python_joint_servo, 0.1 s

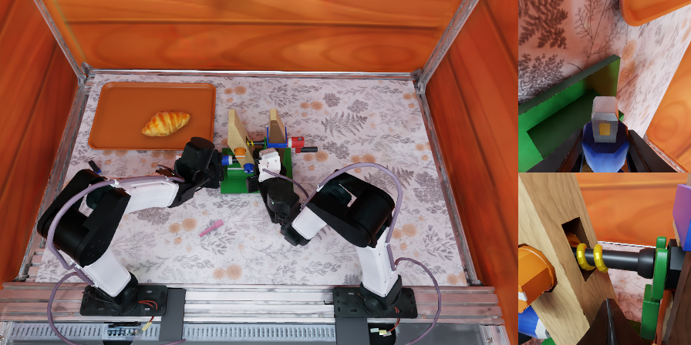R joints 52 117 36 78 30 3, 362 -7 118, 94 34 -5, 34 -94 -2, 0. L joints -33 96 42 14 -5 -114, 369 92 70, 68 -33 -65, 70 4 71, 27. Camera -146 5 957, 48 -2 -88, 0 -100 3
right.servo_j([0.903, 2.046, 0.627, 1.364, 0.526, 0.054])
right.gripper.move(0.000)
left.servo_j([-0.570, 1.671, 0.729, 0.240, -0.090, -1.992])
left.gripper.move(0.027)

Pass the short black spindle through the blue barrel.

right.servo_j([0.928, 2.027, 0.613, 1.340, 0.419, 0.054])
left.servo_j([-0.572, 1.669, 0.756, 0.181, -0.109, -2.022])
left.gripper.move(0.000)
